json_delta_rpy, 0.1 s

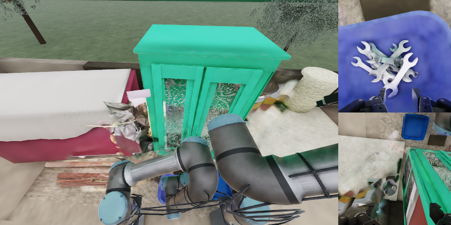R 267 -529 996, 49 -1 -87, -1 100 -2, 88. L 161 -25 133, -4 6 -100, -30 -95 -4, 47. Camera -83 63 1327, 68 0 -73, 0 -100 0

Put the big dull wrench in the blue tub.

{"left": {"position": {"x": -2.9, "y": 0.8, "z": -3.7}, "rotation": {"roll": 0.9, "pitch": 0.4, "yaw": -5.1}, "grip": 0.45}}
